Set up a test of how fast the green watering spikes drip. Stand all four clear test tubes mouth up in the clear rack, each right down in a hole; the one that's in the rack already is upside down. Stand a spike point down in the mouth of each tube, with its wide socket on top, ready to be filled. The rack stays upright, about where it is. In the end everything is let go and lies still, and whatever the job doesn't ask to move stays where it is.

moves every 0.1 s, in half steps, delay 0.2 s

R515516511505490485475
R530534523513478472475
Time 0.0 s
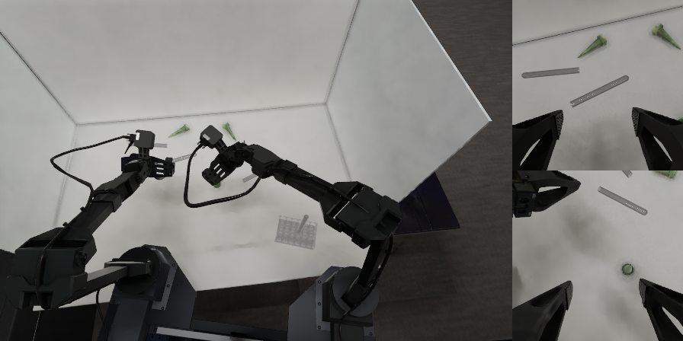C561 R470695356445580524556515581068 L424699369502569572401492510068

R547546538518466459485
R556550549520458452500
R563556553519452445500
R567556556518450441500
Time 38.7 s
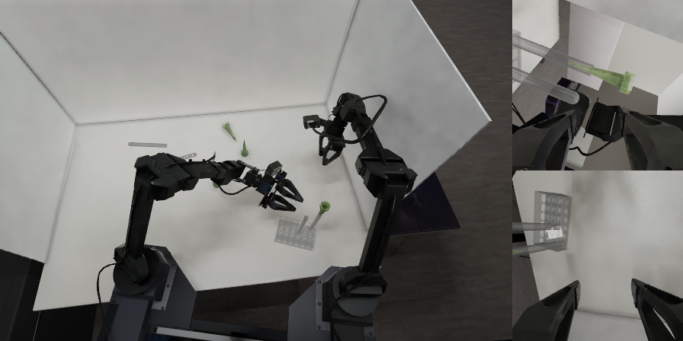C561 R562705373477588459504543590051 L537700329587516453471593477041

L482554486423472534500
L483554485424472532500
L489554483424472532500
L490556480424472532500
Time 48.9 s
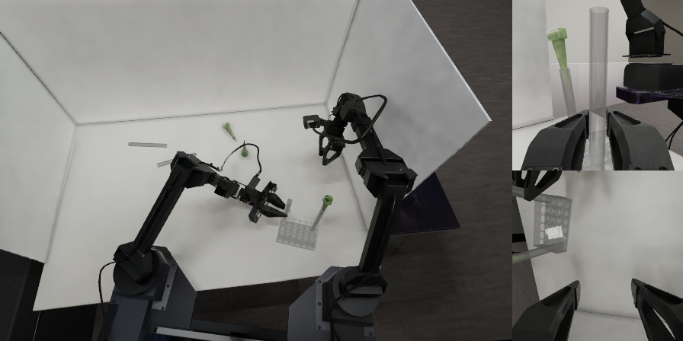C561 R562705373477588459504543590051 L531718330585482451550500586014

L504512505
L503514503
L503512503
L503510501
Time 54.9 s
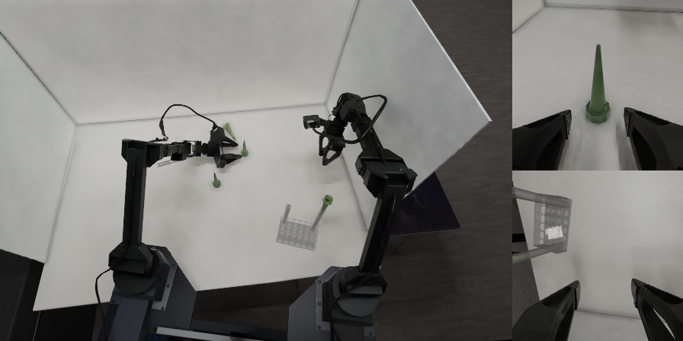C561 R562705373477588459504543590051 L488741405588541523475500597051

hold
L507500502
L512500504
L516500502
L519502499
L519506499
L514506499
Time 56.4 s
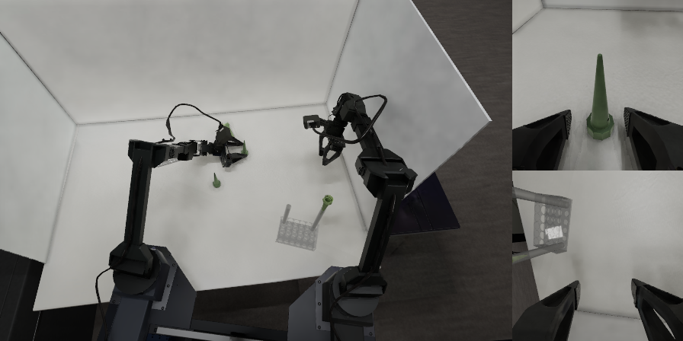C561 R562705373477588459504543590051 L493742407588541523475499597051

L506516498
L506516498
L506516498
L504512499
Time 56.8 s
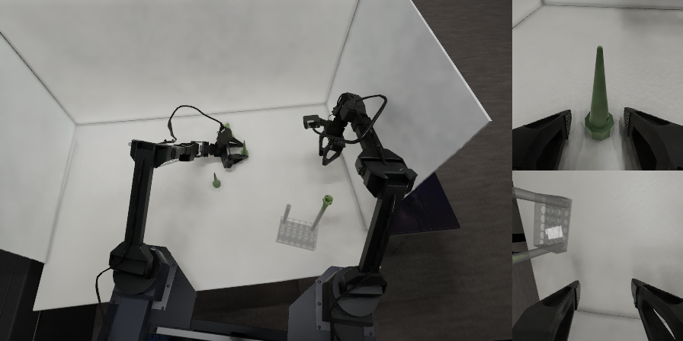C561 R562705373477588459504543590051 L494744407588541523475500597051

L503512497
L503516497
L505516496
L502520495
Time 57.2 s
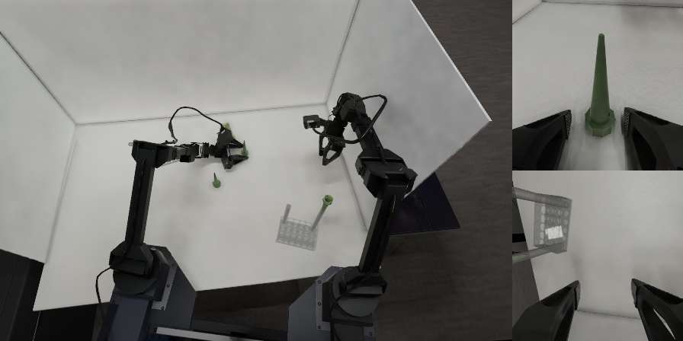C561 R562705373477588459504543590051 L495746407588541523474500597051

L500500500500500500500
L500500500
hold
hold
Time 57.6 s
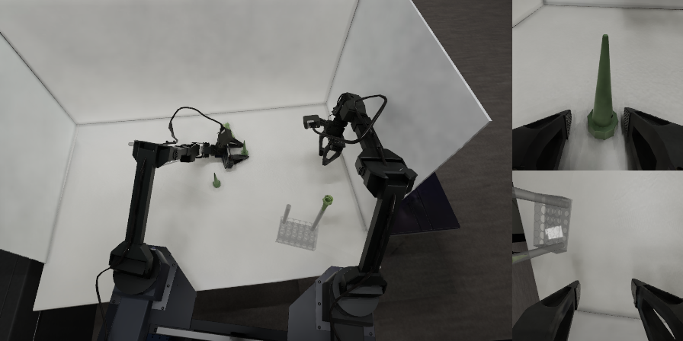C561 R562705373477588459505543590051 L495746408589539524474500597051

hold
L499500498
L501500497500500500460
L502500499500500500460
L499500498500500500462
L499500498500500500474
L499500498500500500474
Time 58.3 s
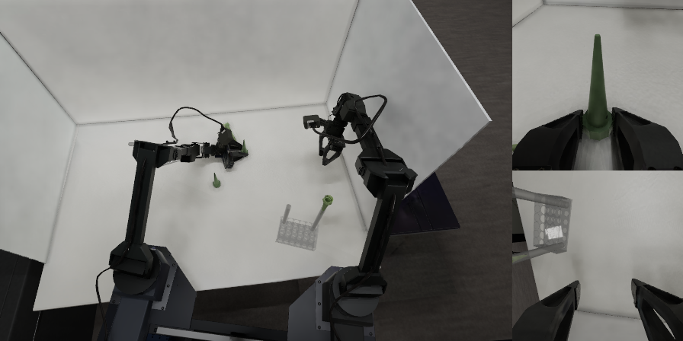C561 R562705373477588459505543590051 L495746408589540524474500597027

L498500501500500500474
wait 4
L501472497
L501444497497500499490
L509416479477500492490
L520398464459500484490
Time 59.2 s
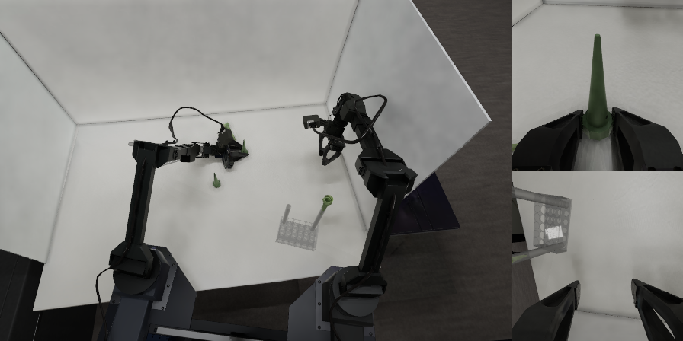C561 R562705373477588459505543590051 L495745408588540523475500597027

L535398441441502480490
L544402425429506478490
L551406416423510478490
L548412415424510480490
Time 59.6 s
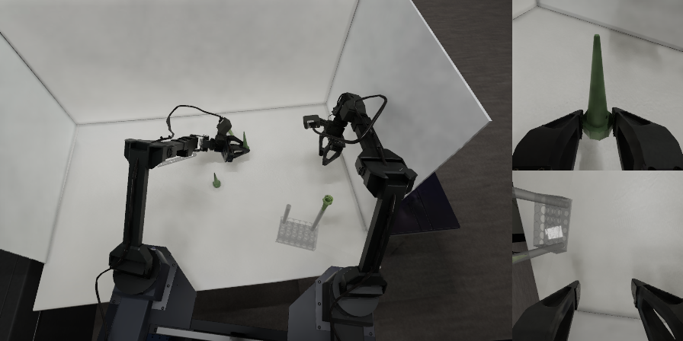C561 R562705373477588459505543590051 L498731401592538513474530592027

L546416414423512483490
L546414414421512485490
L544416414420514488490
L544416414421514490490
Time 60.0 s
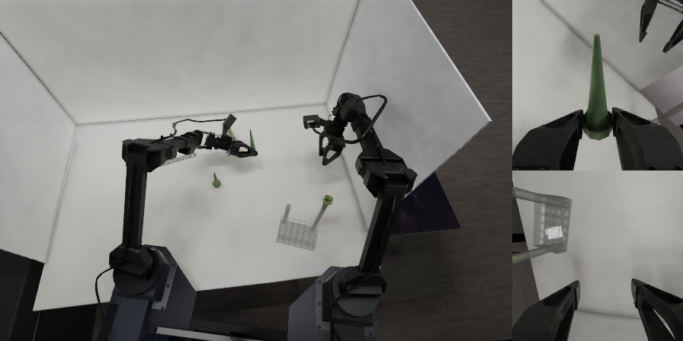C561 R562705373477588459505543590051 L505718387595529492483574565027

L542418415420516493490
L541418418421516494490
L539420418421518496490
L539420418423518500490
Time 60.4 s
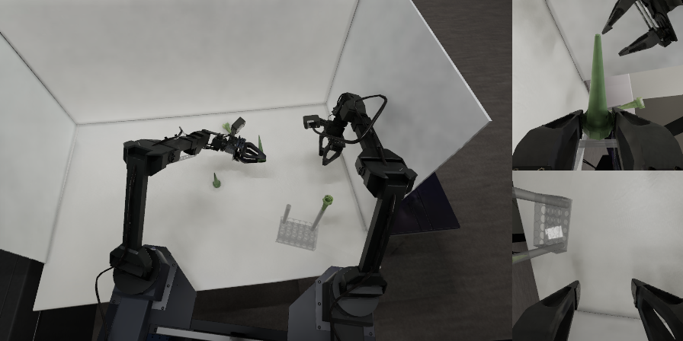C561 R562705373477588459504543590051 L512707374595518475489596525027

L538422421422520503490
L537422423420522505490
L534426427423524506490
L532430428424524508490
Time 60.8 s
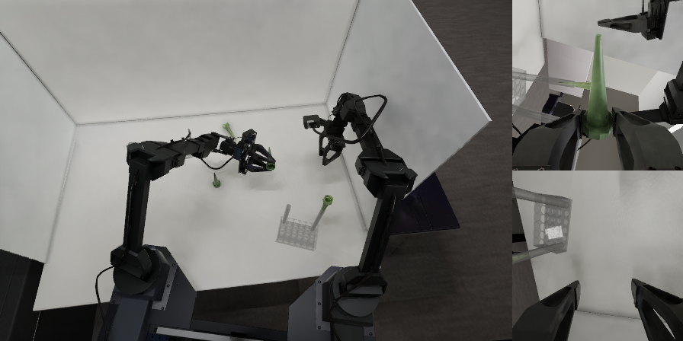C561 R562705373477588459504543590051 L519694359591501458485594470027

L530432428423526511490
L530434428423528513490
L529438431426532514490
L526444434427534516490
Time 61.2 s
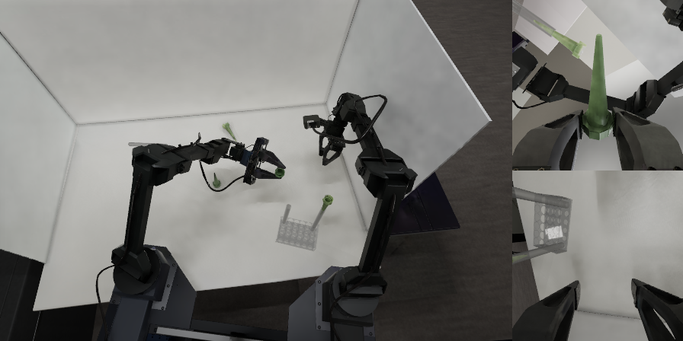C561 R562705373477588459504543590051 L524683347585485449471567432027

L524454439429536517490
L521462443434536517490
L515484451441532514490
L514504458449530513490
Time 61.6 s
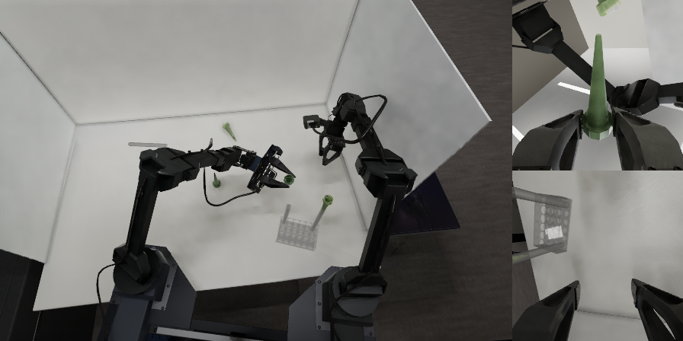C561 R562705373477588459504543590051 L529676338577472443451533419027

L510534475465520509490
L506554487481510505490
L503542497489504504490
L502520499
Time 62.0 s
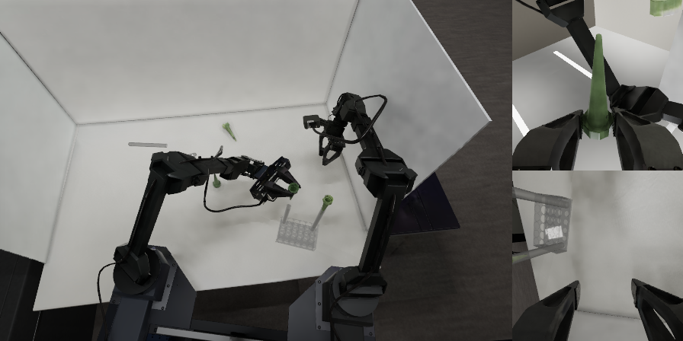C561 R562705373477588459504543590051 L531676330569461439435504424027

L502508499
L501506497
L502504499
L502504499
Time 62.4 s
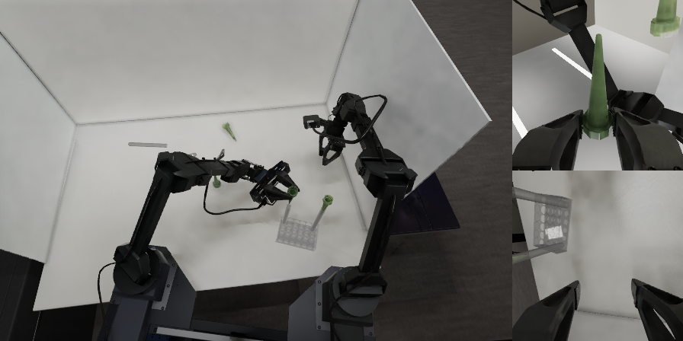C561 R562705373477588459504543590051 L531679330569460440435501424027

L501504497
hold
hold
hold
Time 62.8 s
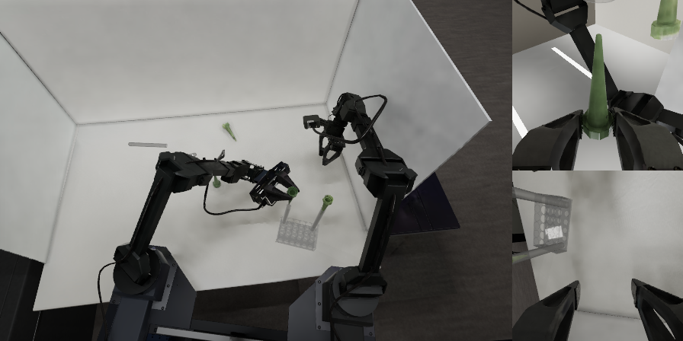C561 R562705373477588459504543590051 L531680330569460440434501424027

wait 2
L501506502
L500512500
L500512500
L500512500
L500516500
L500512500
L500512500
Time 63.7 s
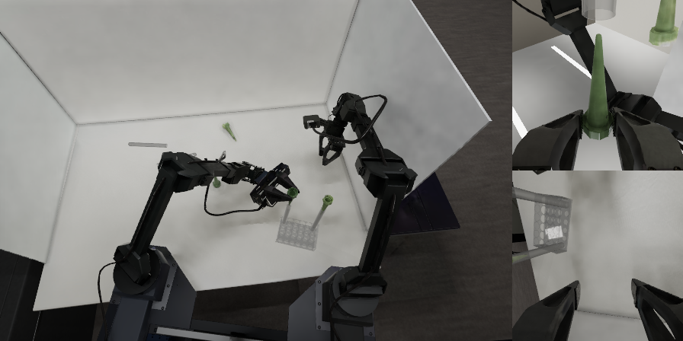C561 R562705373477588459505543590051 L531682330569459440434500425027

L500514500
L499512498
L499514498
L497514499
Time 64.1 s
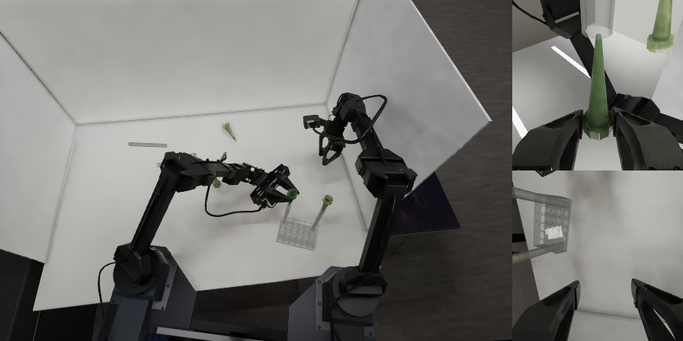C561 R562705373477588459505543590051 L531684330569459440434500425027

L499512498
L497514499
L497514499
L498512501
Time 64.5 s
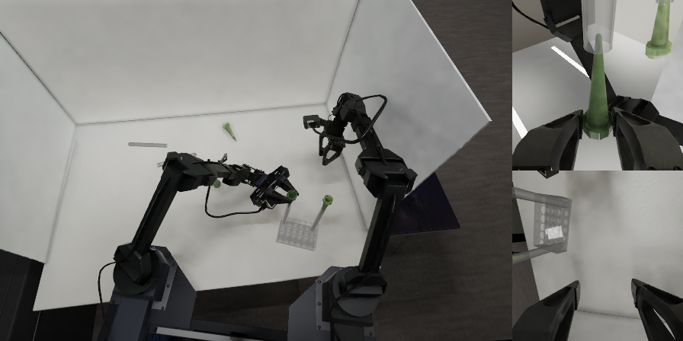C561 R562705373477588459505543590051 L531686330569459440434500425027

L500514500
L500514500
L500514500
L497512499
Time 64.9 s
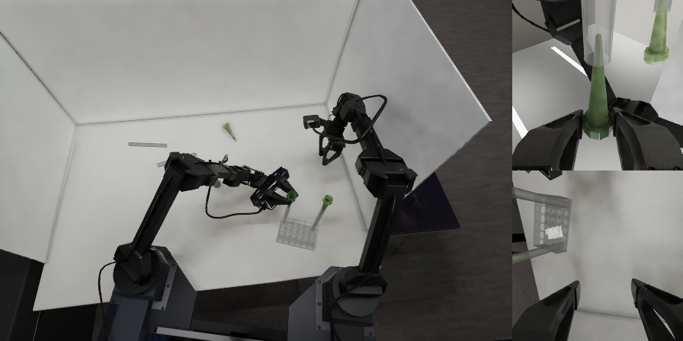C561 R562705373477588459505543590051 L531689330569459440434500425027

L499514498
L499512498
L500512500
L499514498
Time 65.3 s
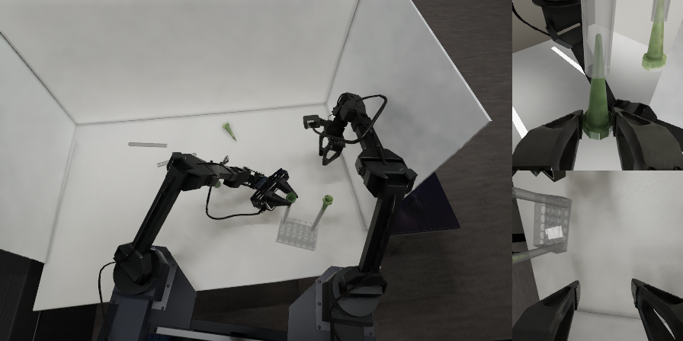C561 R562705373477588459505543590051 L531691330569459440434500425027

L500510500
L499508498
L497502499
hold
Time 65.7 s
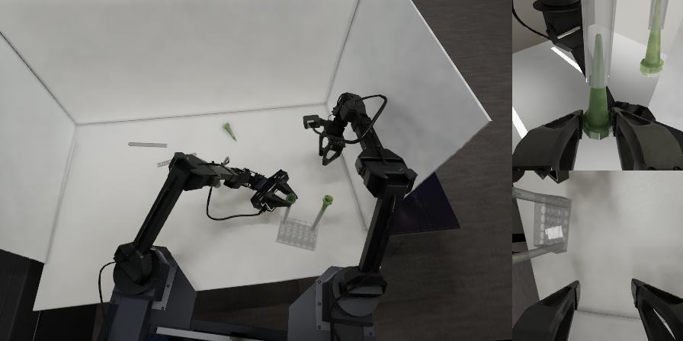C561 R562705373477588459505543590051 L532693330569459440434500425027

hold
L497500499502500499516
L500502500502500499516
L500500500502500499513
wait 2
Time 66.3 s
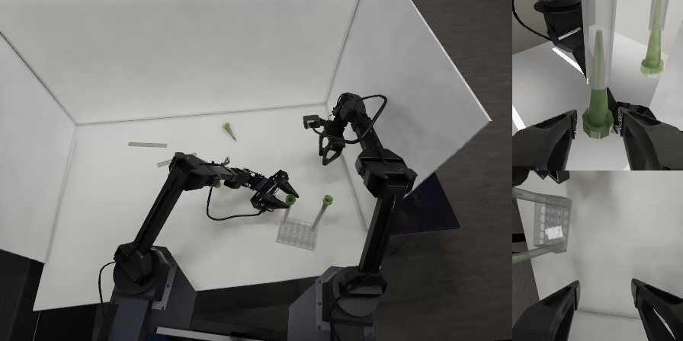C561 R562705373477588459505543590051 L532693330569459440434501425040

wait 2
L485484512
L472470526
L459454537
L454444542
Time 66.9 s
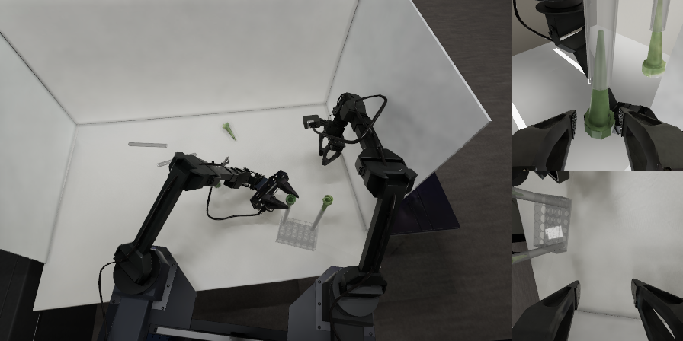C561 R562705373477588459505543590051 L531693330568460439434501425041

L443446546501498508500
L435452547500500517500
L412474562500496539500
L395496573502494559500
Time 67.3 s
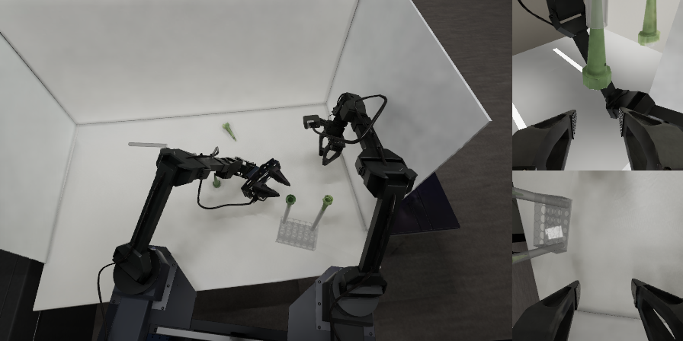C561 R562705373477588459505543590051 L523686338569462439434499425041

L379522581503486574500
L372538580503482580500
L372552573505476580500
L375560570506474577500
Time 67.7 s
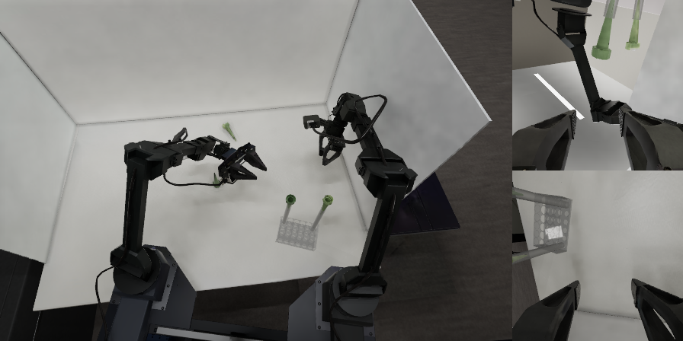C561 R562705373477588459505543590051 L505687351581490442441477422041

L374564568509472572500
L374566568510472569500
L373566571513470568500
L372564573517470566500
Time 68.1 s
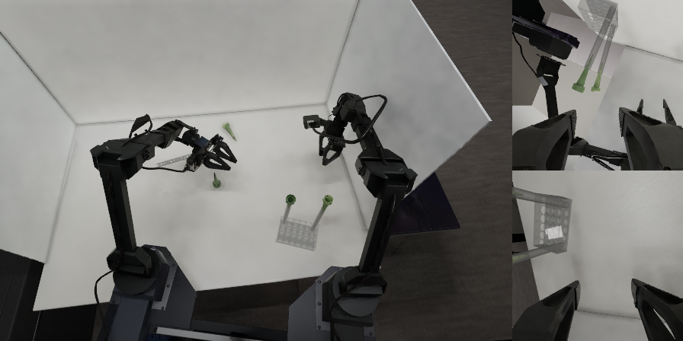C561 R562705373477588459505543590051 L483698364584530455469459414041

L370562574521470565500
L370562574523470564500
L369562577526472561500
L366560576528474560500
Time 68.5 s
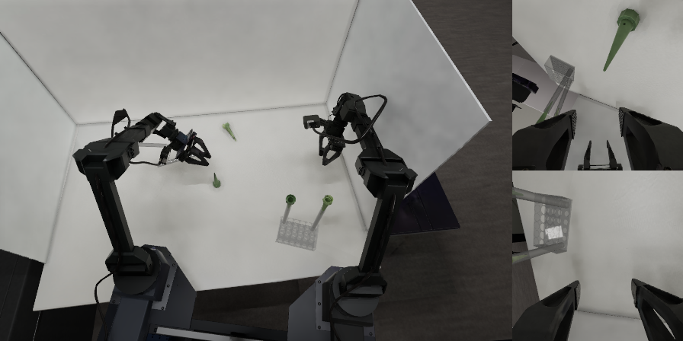C561 R562705373477588459505543590051 L462711376571565473500461408041

L367564573530476559500
L371568572529478557500
L388572561527482547500
L406580550522486541500
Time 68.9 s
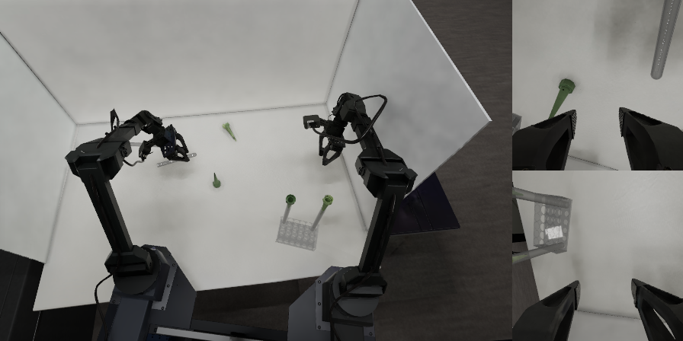C561 R562705373477588459505543590051 L440723388545589494525481405041

L437578531515490527500
L460578513506494515500
L479552502500496506500
L488528496
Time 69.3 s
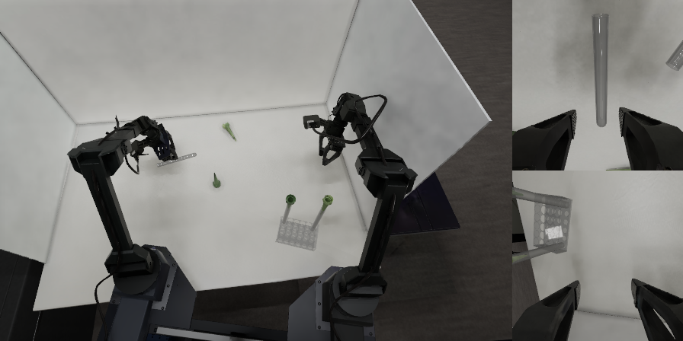C561 R562705373477588459505543590051 L427735396526596509534499406041

L490510495
L490506497
L492506495
L492504497
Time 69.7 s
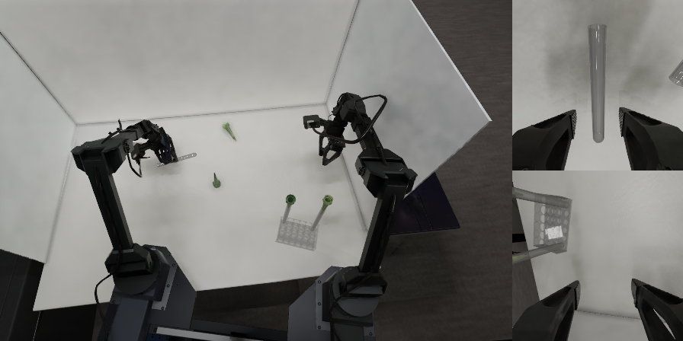C561 R562705373477588459505543590051 L426740397524597509534500406041

L496504495
L500504494
L500504496
L501502497
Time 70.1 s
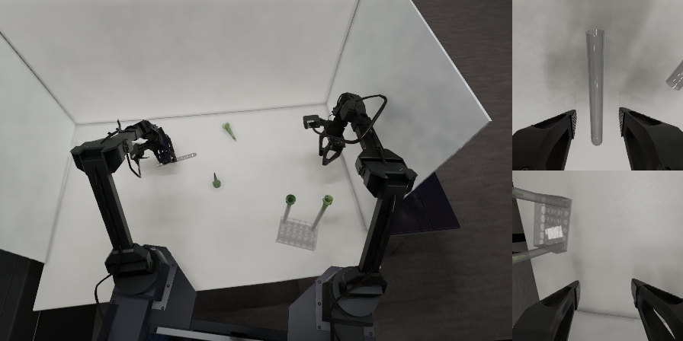C561 R562705373477588459505543590051 L425740397524597509535500406041

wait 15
L500504500
L502512499
L501512502
L502516499
L500516500
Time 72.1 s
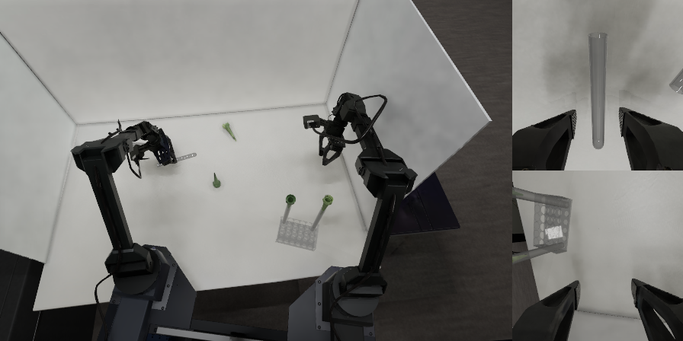C561 R562705373477588459505543590051 L425741396524597508535500406041

L501512502
L501512502
L501514502
L501512502
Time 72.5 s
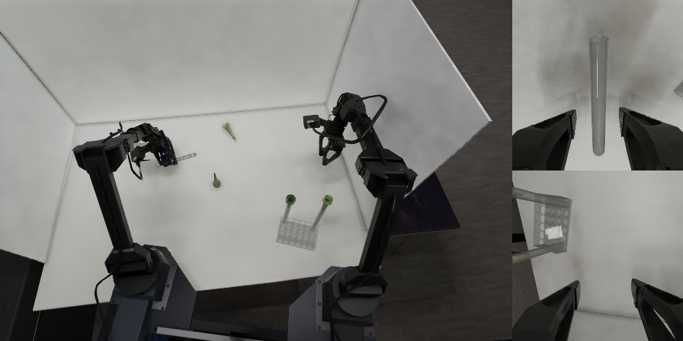C561 R562705373477588459505543590051 L425744396524597508535499406041

L501514502
L501516502
L501514502
L501514502
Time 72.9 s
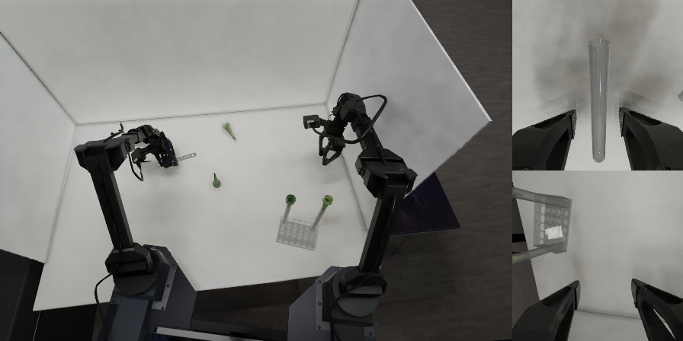C561 R562705373477588459505543590051 L425746396524597508535499406041

L501514504
L499516503
L500500500
L500500500
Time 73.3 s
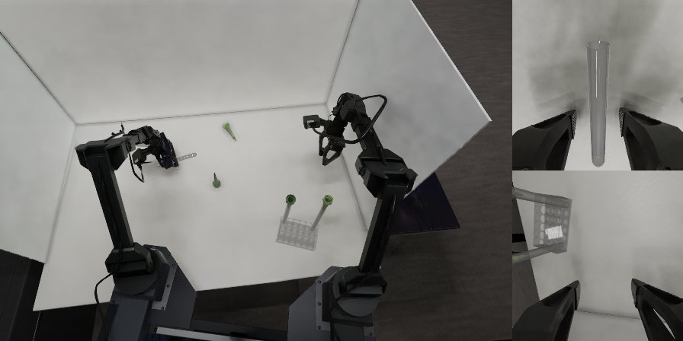C561 R562705373477588459505543590051 L425747396524597509535500406041

L500500500
hold
L497498499
hold
L500498500500500500460
L500498500500500500460
L500498500500500500473
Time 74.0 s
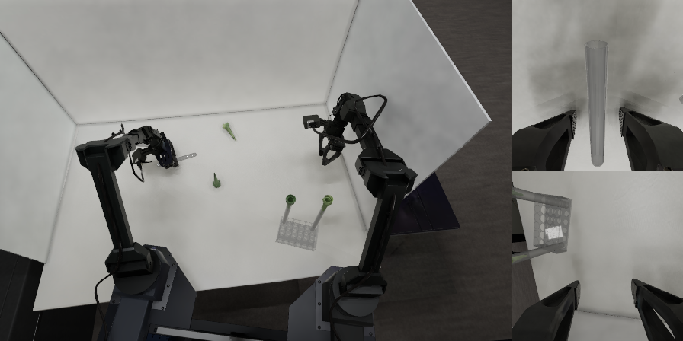C561 R562705373477588459505543590051 L425747396524597509535500406034

L501498502502500499486
L501498502502500499486
L499498503502500499486
hold
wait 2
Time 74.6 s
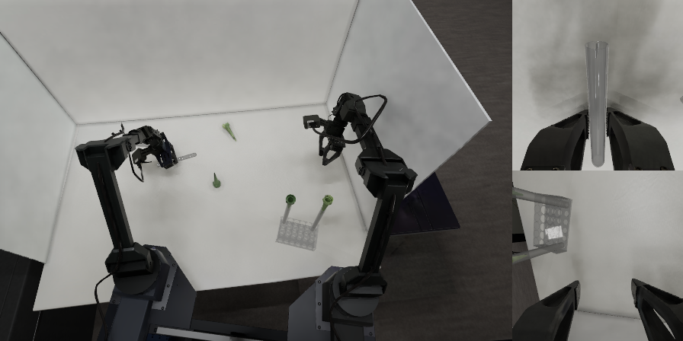C561 R562705373477588459505543590051 L425747396524597509534500406015

hold
hold
hold
hold
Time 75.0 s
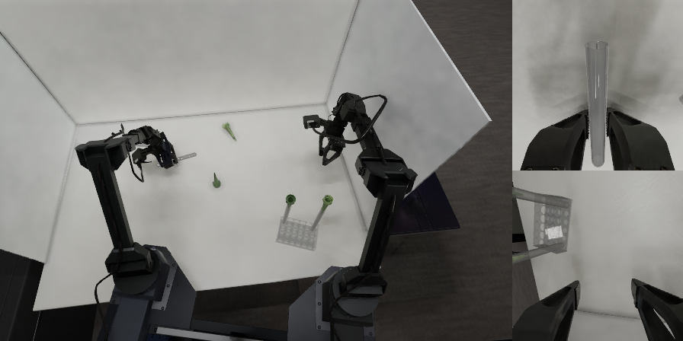C561 R562705373477588459505543590051 L425747396524597509534500406015

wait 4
L502470499
L505442496
L527412485510514503490
L549400472519528505490
L586398450531546507490
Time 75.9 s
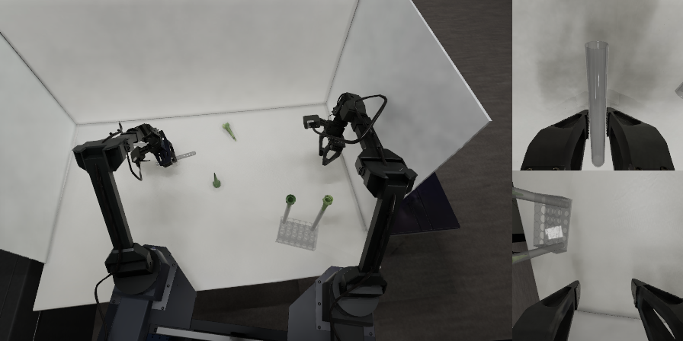C561 R562705373477588459505543590051 L425742395524597509534500406015

L612400435539558506490
L627410423546564508490
L627420414547564510490
L630432409549566511490
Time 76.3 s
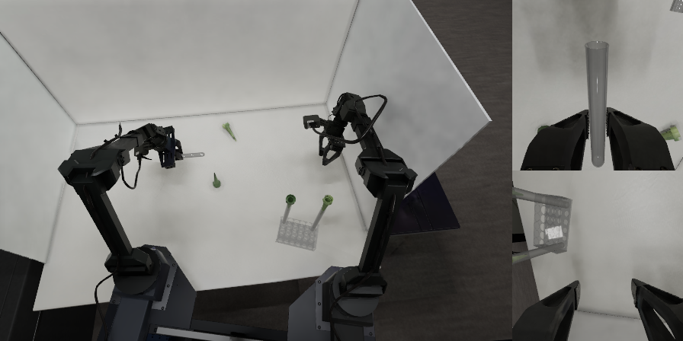C561 R562705373477588459504543590051 L439724386525595521505520402015

L629442402549570511490
L630452398554570511490
L628458394554570511490
L628464392556572511490
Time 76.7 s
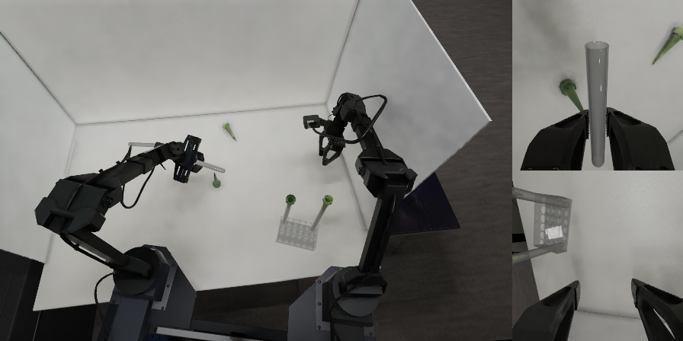C561 R562705373477588459504543590051 L461711370532587538464548420015

L625468391556572511490
L623472392557570510490
L623474390559572509490
L623476390562570510490
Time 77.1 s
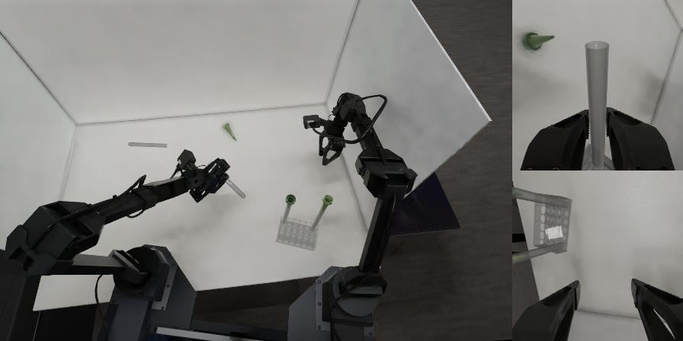C561 R562705373477588459504543590051 L483704351547574549434566464015

L621480391564566510490
L622486395564562510490
L624494398567560513490
L631500413572554515490
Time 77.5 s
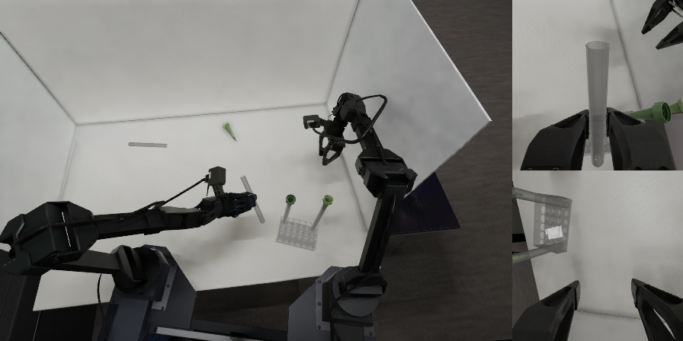C561 R562705373477588459504543590051 L505698332566556550428565522015

L643502425576550513490
L650518450578542513490
L652532471578536513490
L630548492566524511490
